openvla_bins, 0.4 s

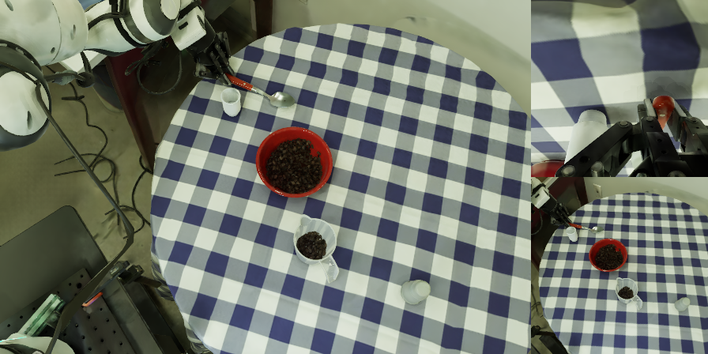R -89 -237 1060, 43 51 75, 40 -85 34, 17. Camera 928, 0 -36 -93

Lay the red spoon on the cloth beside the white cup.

128 128 128 128 129 129 117
